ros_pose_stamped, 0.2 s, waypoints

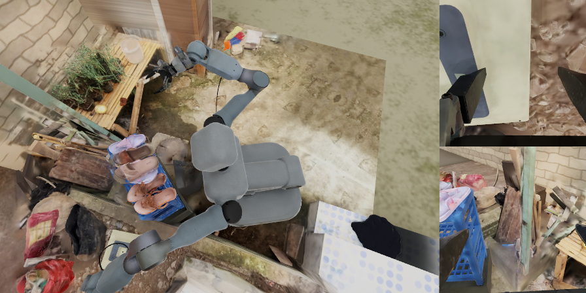R 298 -447 446, 89 36 -29, 38 -92 2, 101. L 634 404 34, 23 -4 -97, 37 93 5, 70. Camera 41 253 1307, -5 -35 -93, -99 15 0
right_pose: {position: {x: 0.2982, y: -0.4470, z: 0.4461}, orientation: {x: -0.785, y: -0.163, z: -0.587, w: 0.107}}
right_gripper: {position: 0.1014}
left_pose: {position: {x: 0.6344, y: 0.4042, z: 0.0336}, orientation: {x: 0.191, y: 0.975, z: 0.002, w: 0.116}}
left_gripper: {position: 0.0705}

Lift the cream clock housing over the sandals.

left_pose: {position: {x: 0.6282, y: 0.3836, z: 0.0327}, orientation: {x: 0.200, y: 0.973, z: -0.021, w: 0.113}}
left_gripper: {position: 0.0703}
